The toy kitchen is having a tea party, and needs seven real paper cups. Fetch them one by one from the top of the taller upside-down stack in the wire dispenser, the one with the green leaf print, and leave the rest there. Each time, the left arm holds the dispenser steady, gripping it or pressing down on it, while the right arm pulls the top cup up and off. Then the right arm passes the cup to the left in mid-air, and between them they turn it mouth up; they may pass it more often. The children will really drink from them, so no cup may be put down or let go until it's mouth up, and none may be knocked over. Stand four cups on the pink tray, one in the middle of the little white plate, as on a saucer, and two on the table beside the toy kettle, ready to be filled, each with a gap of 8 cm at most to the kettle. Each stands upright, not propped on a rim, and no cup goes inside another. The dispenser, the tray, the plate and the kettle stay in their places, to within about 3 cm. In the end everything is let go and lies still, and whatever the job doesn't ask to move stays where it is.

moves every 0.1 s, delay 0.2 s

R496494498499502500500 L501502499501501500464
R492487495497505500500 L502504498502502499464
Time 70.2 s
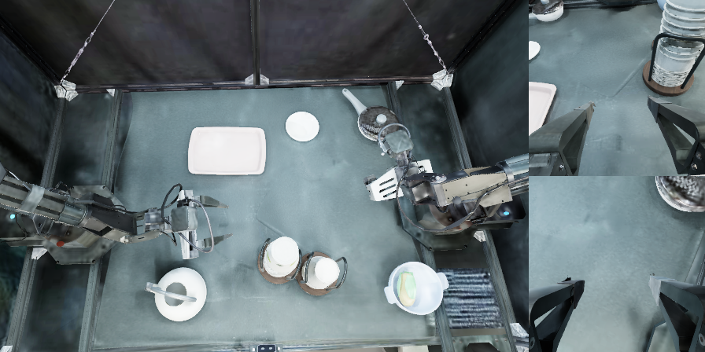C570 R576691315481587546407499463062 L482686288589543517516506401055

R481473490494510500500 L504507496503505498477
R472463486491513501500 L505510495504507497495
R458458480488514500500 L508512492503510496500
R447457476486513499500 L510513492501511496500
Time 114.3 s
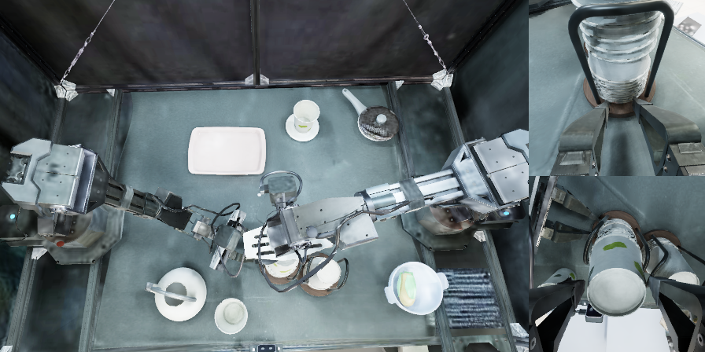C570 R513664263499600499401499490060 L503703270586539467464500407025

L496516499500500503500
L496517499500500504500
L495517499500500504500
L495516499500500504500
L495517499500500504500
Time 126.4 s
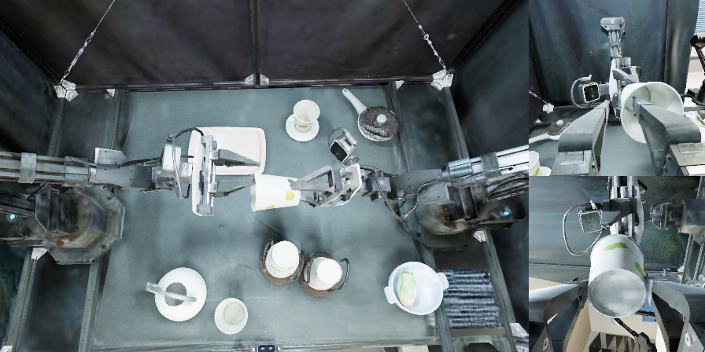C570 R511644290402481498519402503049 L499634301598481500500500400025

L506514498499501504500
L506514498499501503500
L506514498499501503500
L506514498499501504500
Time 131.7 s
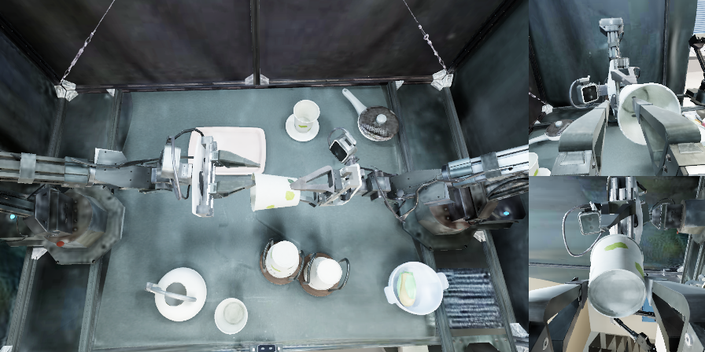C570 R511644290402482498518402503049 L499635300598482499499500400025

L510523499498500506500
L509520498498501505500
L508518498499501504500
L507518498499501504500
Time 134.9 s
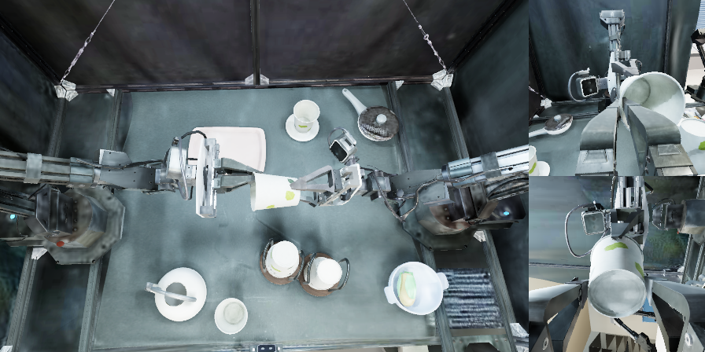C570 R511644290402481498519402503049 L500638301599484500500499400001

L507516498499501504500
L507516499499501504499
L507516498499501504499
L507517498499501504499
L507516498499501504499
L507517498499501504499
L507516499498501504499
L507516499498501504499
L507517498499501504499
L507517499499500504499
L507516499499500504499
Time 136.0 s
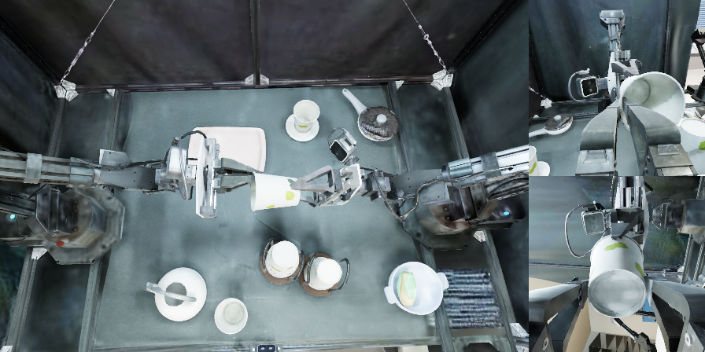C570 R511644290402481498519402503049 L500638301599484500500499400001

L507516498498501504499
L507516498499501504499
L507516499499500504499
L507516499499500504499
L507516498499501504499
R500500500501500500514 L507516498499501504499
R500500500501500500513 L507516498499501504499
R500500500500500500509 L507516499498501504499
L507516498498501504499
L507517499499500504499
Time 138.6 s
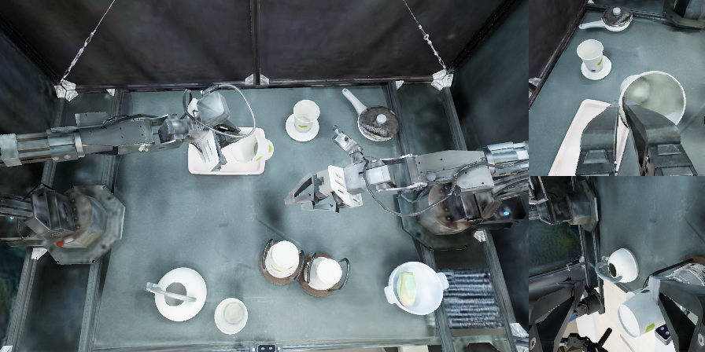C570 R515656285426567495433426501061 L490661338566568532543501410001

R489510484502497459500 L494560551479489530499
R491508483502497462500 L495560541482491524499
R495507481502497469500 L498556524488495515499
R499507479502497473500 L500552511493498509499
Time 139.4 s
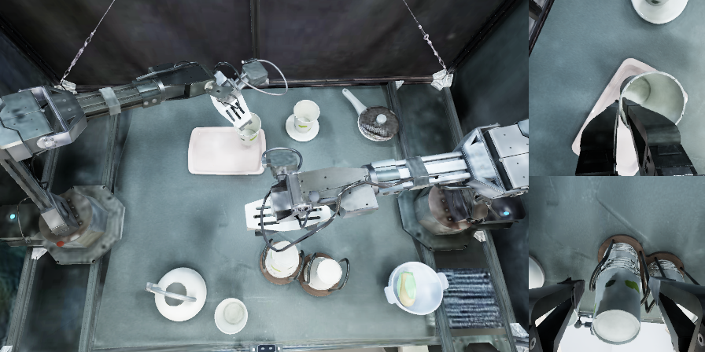C570 R512665274497600498401497489061 L487689360529594516557496418001

R500493498 L497518499498500503499
R499493498 L497517499498500503499
R500493498 L497517499498500504499
R500493498 L497516499498500504499
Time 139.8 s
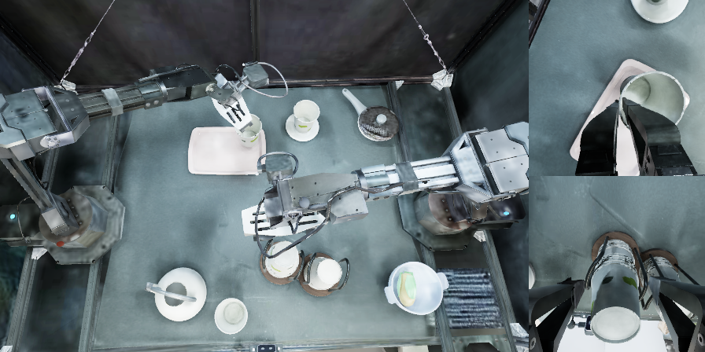C570 R513666274500600498401500489061 L488690360529594516557496418001

R500493498 L497516499498500504499
R500493498 L498515499498499503499
R500493498 L498515499498499503499
R500493498 L498515499498500503499
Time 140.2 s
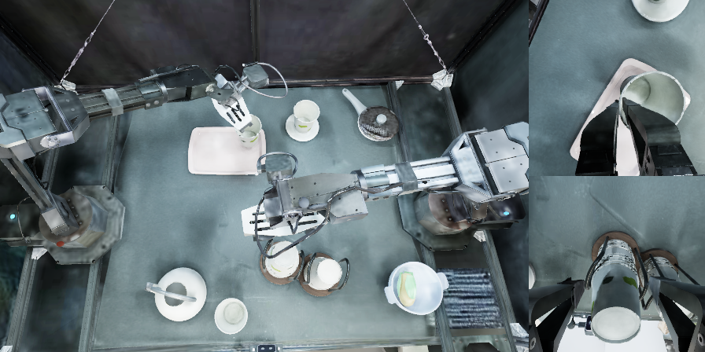C570 R513665273500600498401500489061 L487690360529594516557496418001

R500493498 L498515499498500503499
R500493498 L498515499498500503499
R500493498 L498515499498500503499
R500495499 L498515499498500503499
R500496500 L498515499498500503499
R501496500 L498515499498500503499
R501496500 L498515499498500503499
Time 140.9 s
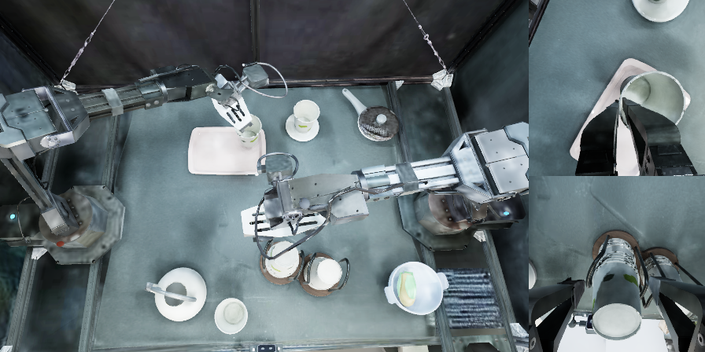C570 R513665273500600498401499489061 L487690360529594516557496418001

R501496500 L498515499498500503499
R501496500 L498512500
R501496500 L499507500
R501497500 L499504501
R500498499 L499502501
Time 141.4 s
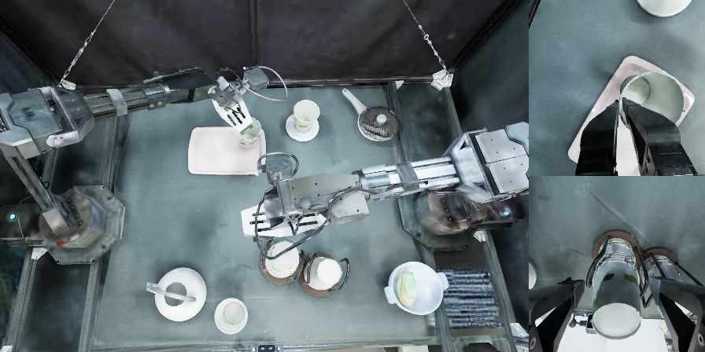C570 R513664273499600498401499490061 L487693360527595514557496418001

L499502501
L499502501
L499502501
L501502503
L503502504
L504504504
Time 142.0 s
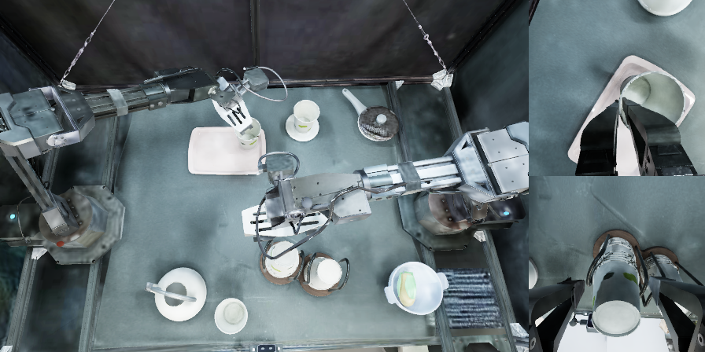C570 R513664273499600498401499490061 L487694360527595514557496418001

L500500500
L500500500
hold
hold
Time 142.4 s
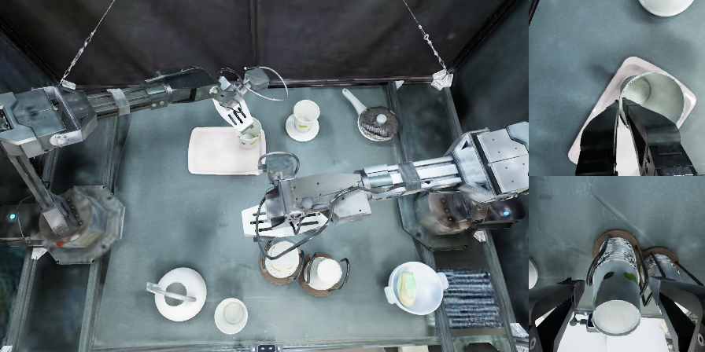C570 R513664273499600498401499490061 L487694360526595514557496418001

L500500499500500500525
L500500499500500500525
L500500499500500500518
hold
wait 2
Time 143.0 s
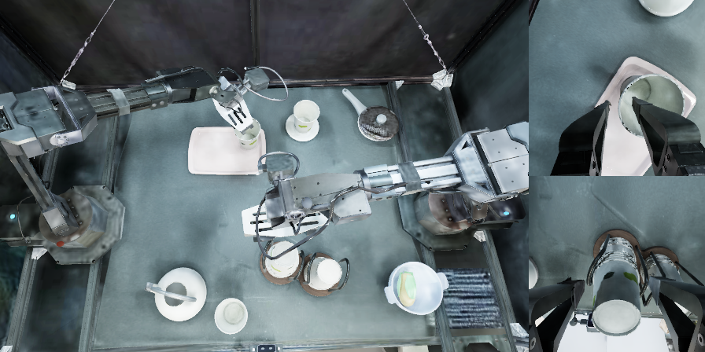C570 R513664273499600498401499490061 L487694360526595514557496418025

hold
L500492500
L500485500
R501501494 L500467499
R501503489 L503449499
R502505483 L501452477509506493500
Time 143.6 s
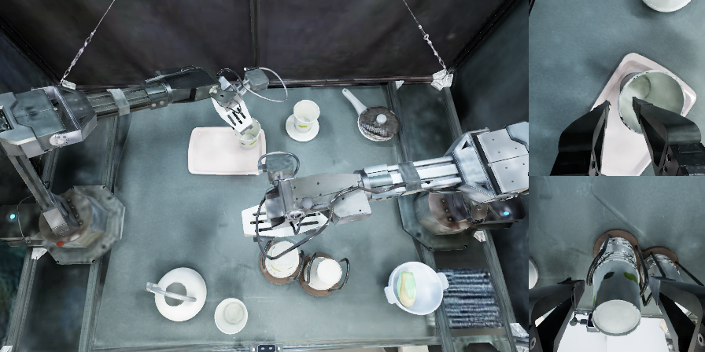C570 R513664273499600498401499490061 L486692359525596512557496418025

R502506480 L499462455516511488500
R502507481 L498483432519518484500
R502508484 L497501423519522482500
R502508489 L496511425516524481500
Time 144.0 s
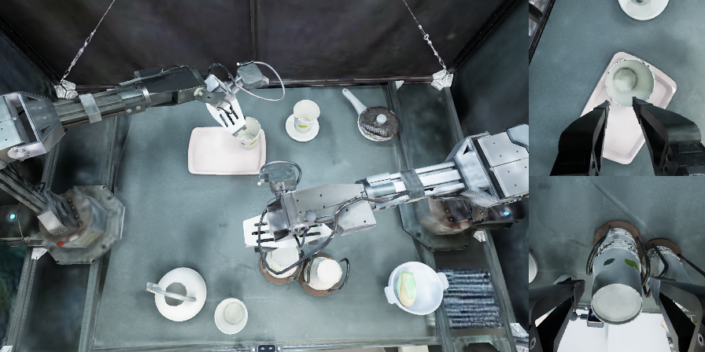C570 R513664266497600498401497490061 L486679344540588525546504411025

R501509492 L496514425513526480500
R501509496 L498515427509526481500
R501509498 L500515427505526481500
R500509500 L502515430502526483500
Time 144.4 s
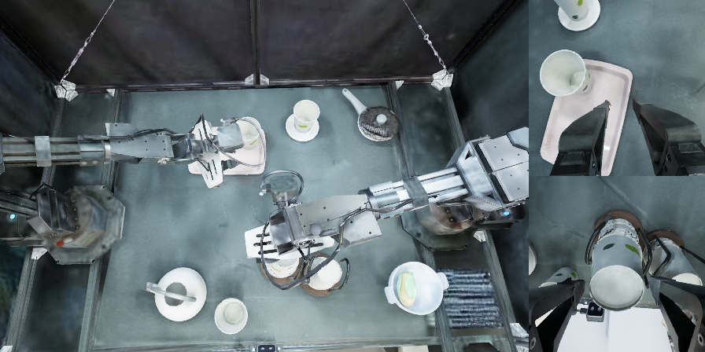C570 R514664263497600498401497489061 L486682322563574524523511403025

R501509500 L503515432499524485500
R501509500 L505515436497522487500
R501509500 L504519438496521490500
R501509500 L506520444494520492500
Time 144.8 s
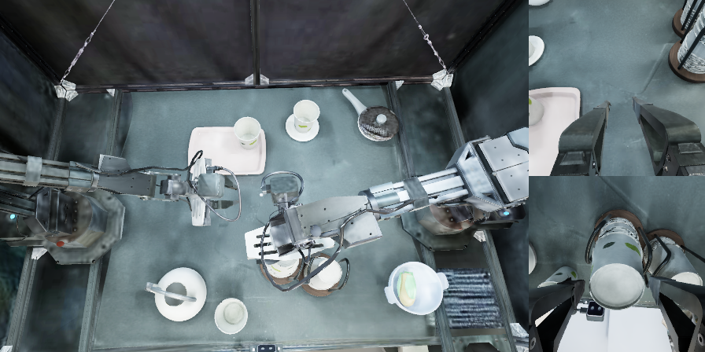C570 R514664263497600498401497489061 L489686296582557501494511401025

R501509500 L507520447493518493500
R501507500 L509521453492516494500
R501505500 L511521456492514495500
R501503499 L517521465493511497500
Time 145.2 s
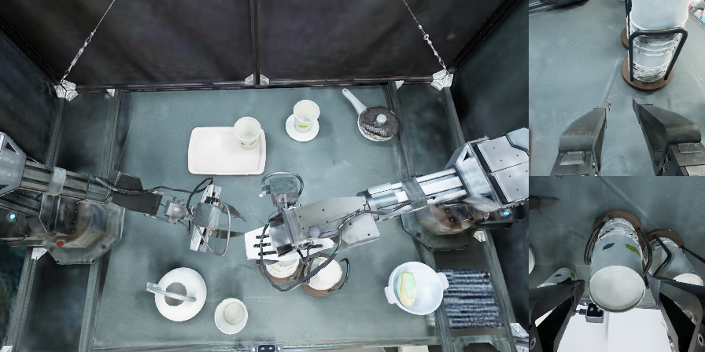C570 R514665263498600498401498490061 L492690281586548482476506403025

L523520474495508498500
L523520482496505498500
L522521485497504499500
L517521488498503499500
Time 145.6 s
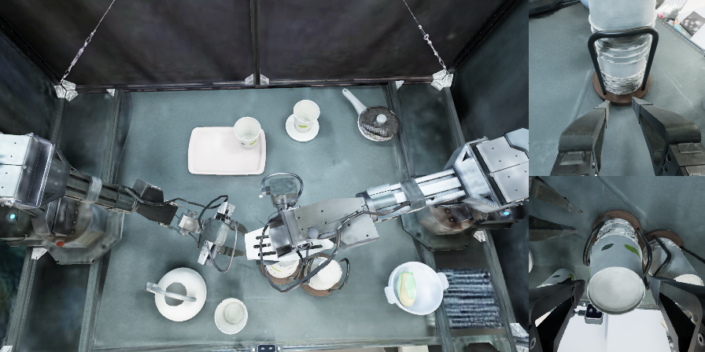C570 R514666263498600498401498490061 L499696272585543470467501406025

L512521491
L506519495
L501518496
L499514499
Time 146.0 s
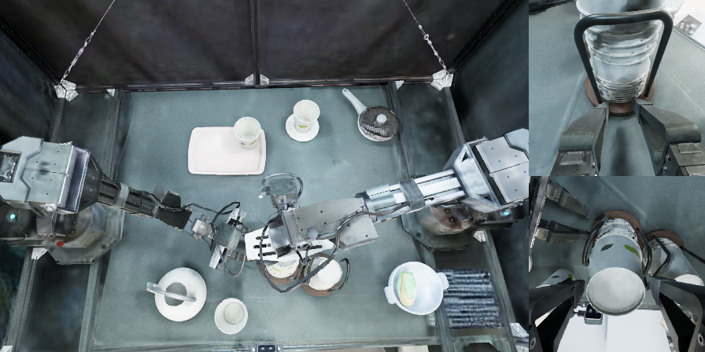C570 R514666263499600498401499490061 L503703270585541468465500406025

L498510499
L498508499
L498507499
L498507498
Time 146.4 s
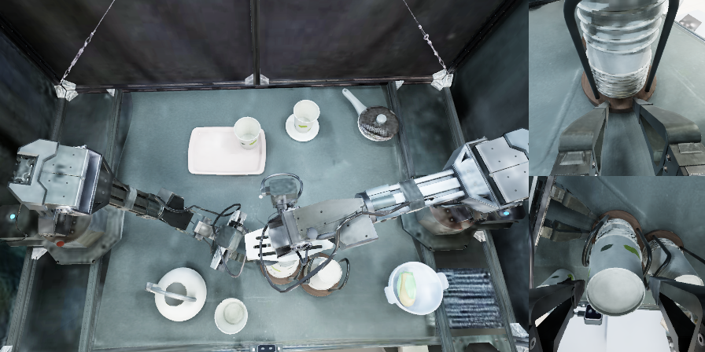C570 R514666263499600498401499490061 L503705269585540467464500407025

L498507498
L498507499
L498507499
L498507499
L498507499
L498507499
L498507499
L498507499
L498507499
L498507499
L498507499
L498507499
L498507499
L498507499
L498507499
L498507499
L498507499
L498507499
L498507499
L498507499
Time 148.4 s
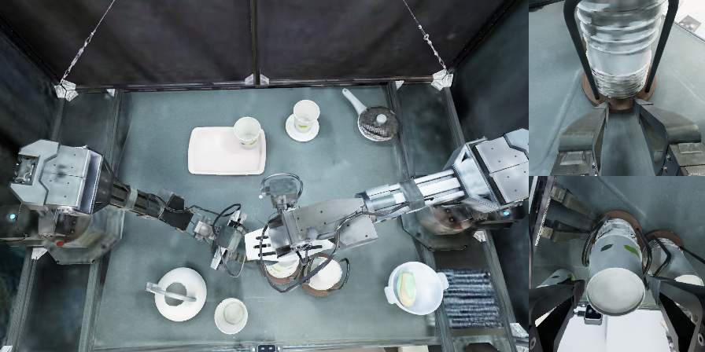C570 R514666263499600498401499490061 L503705269586540467464500407025

L498506500
R500500501501500500484 L498506500
R500500500501500500484 L498506499
R500500500501500500490 L498506499
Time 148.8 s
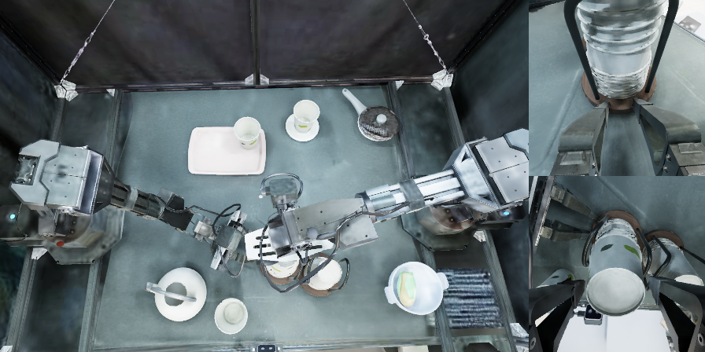C570 R514666263499600499401499490055 L503705269586540467464500407025

R499499499500500500495 L498506499
R499499500500500500495 L498506500
R500499500500500500495 L498506500
R499499500500500501505 L498506500
L498506500
R499491500 L498506500
R500483500 L498506500
R500466500 L498506500
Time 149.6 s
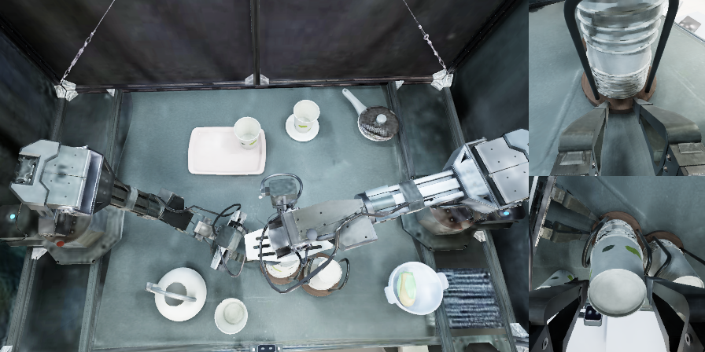C570 R514666263499600499401499489049 L503705269586540467464500407025

R499452500 L498506500
R499440504498501507500 L498506500
R499436507497502514500 L498506500
R499451516495503527500 L497499501
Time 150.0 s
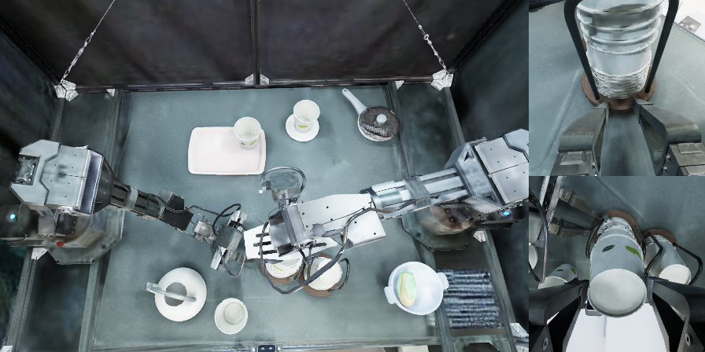C570 R514654263498600499401498489049 L503705269586540467464500407025

R499466524493504537500 L496493502
R498485530494505542500 L493477507499498498500
R499495530495504543500 L490462512496497494500
R499499528497503542500 L488446521494494490500
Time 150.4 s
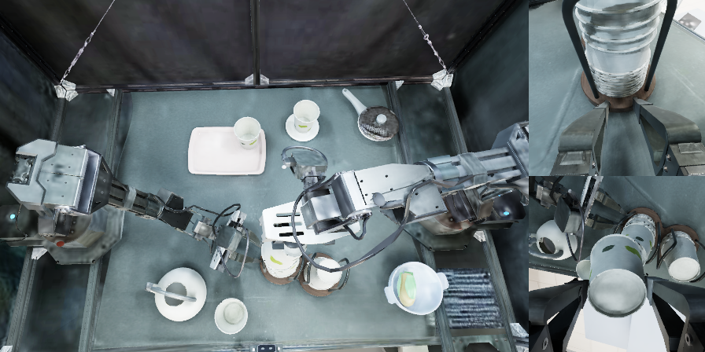C570 R514642268463592491408462495049 L502703270585541467464500407025

R498500528498504541500 L487437528493491487500
R499500527499504540500 L486432531494490485500
R499501525500504539500 L484432532494490484500
R499500523502504538500 L484433533495490484500
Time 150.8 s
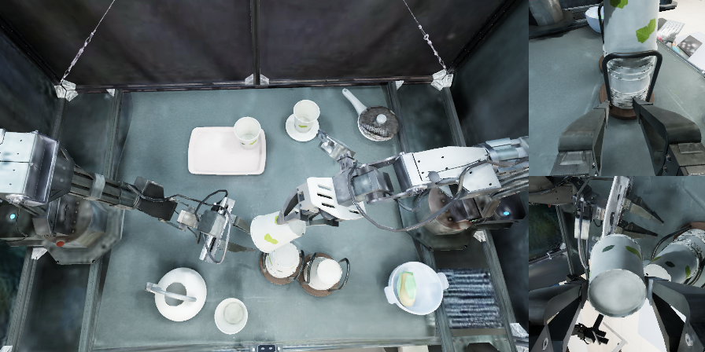C570 R512643277419558489441419503049 L496681278593524474473499404025

R499500522503504536500 L483433534495489484500
R500500520503503534500 L484435533496489484500
R500499520503504532500 L484438531497490484500
R500500518502504528500 L488443530498490485500
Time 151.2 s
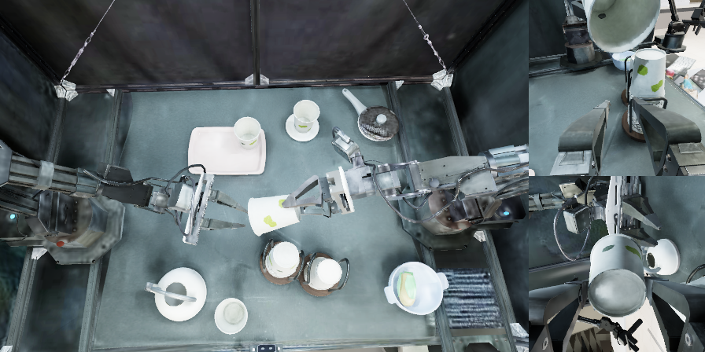C570 R512644283403523491476403505049 L491660288598507483483499401025

R501501516503504524500 L491447528498491486500
R501502514503504519500 L502457523498493488500
R500502512503504516500 L513463522498494490500
R499502510502503511500 L524477514499496493500
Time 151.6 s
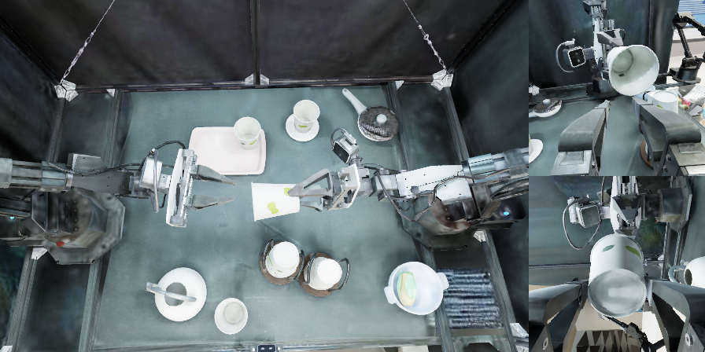C570 R511643287400493495507400505049 L487642297599490493493500400025

R500503509502503508500 L530492508499497497500
R500503507502502504500 L530501503
R500503506 L527502499
R499503506 L520501499
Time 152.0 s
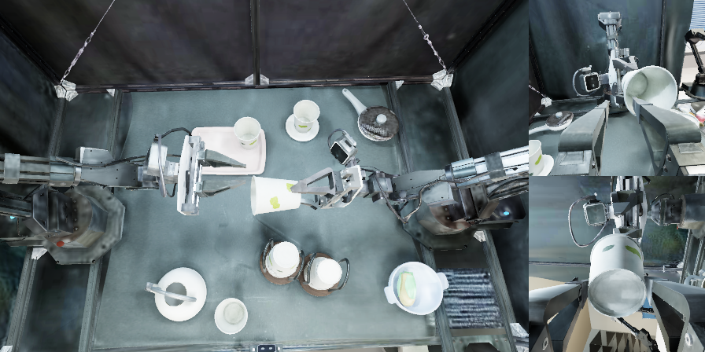C570 R511643288402482497518402504049 L495637301599485498498499400025

R499503505 L515501499
R499504505 L510499499
R499503505 L506499498
R499503505 L504498499
